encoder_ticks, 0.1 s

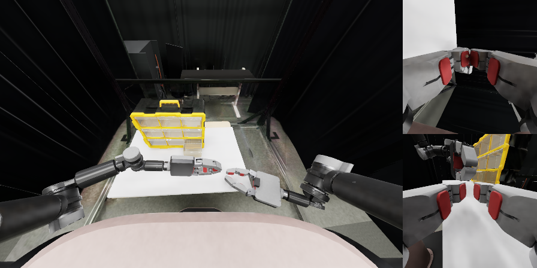R joints -49 86 28 47 -16 -124 27, 323 -145 56, 36 93 -4, 93 -36 0, 24. L joints -112 -77 153 -81 -112 31 -1, 340 -109 106, 4 -98 -17, 1 -17 99, 9. Torso joints 26. Base. Camera 78 -1 680, 66 -1 -75, -1 -100 0
1489,3021,2370,2582,1861,634,2353,24,775,1174,3786,1125,777,2402,2040,9,26,0,0,2048

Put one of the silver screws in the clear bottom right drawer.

1489,3021,2370,2582,1861,634,2353,24,784,1196,3781,1064,852,2388,1949,9,26,0,0,2048
